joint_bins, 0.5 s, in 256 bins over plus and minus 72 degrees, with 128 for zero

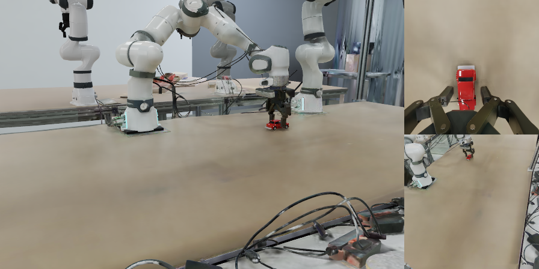R joints 112 50 -50 -106 52 132 126, 248 590 18, 0 5 -100, -100 -1 0, 64. Camera 1484 -453 376, -86 45 -25, 46 89 0

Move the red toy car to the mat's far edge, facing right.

128 128 128 128 129 128 128 255
